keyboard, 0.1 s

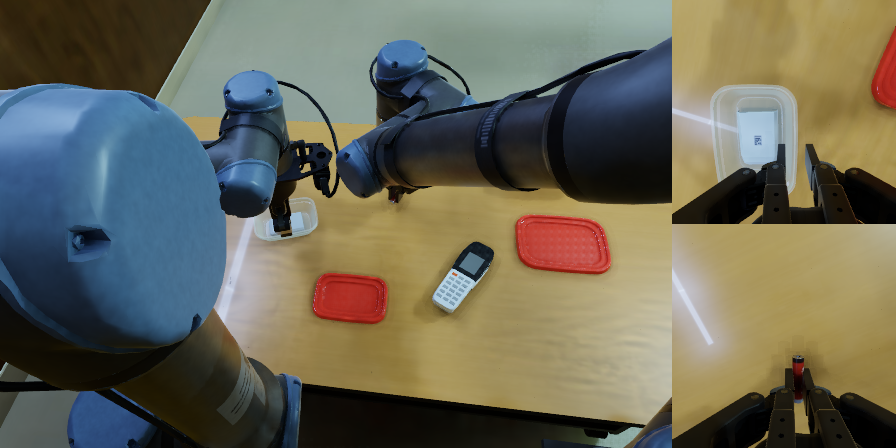R 71 731 603, 1 100 0, 86 -1 -52, 10. L -141 704 515, 0 100 1, 18 1 -98, 20. Camera 760, -5 81 59, 100 7 0

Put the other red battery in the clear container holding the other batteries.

R> d14 r10 w2 e3 x9 L> x1
